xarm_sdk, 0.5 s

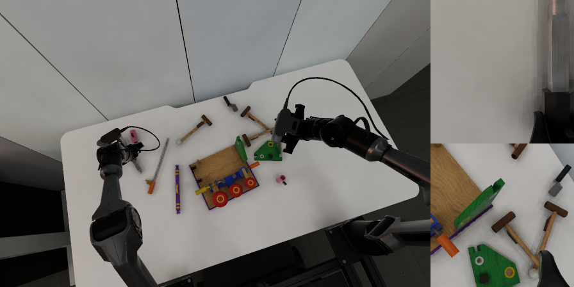R 391 -159 231, 52 28 -81, 78 -55 31, 39. L 536 360 18, 26 2 -96, 24 -97 4, 22. Camera 197 119 916, 29 -10 -95, -33 -94 0
right.set_servo_cartesian([390.9, -158.6, 230.7, 159.0, -30.2, 65.9])
right.set_gripper_position(334)
left.set_servo_cartesian([535.8, 359.6, 17.5, 177.5, -15.0, 14.8])
left.set_gripper_position(185)

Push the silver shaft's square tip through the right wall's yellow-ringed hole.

right.set_servo_cartesian([432.8, -179.9, 248.4, 148.8, -43.0, 58.4])
right.set_gripper_position(288)
left.set_servo_cartesian([539.2, 337.5, 68.7, 182.0, -21.3, 3.2])
left.set_gripper_position(0)
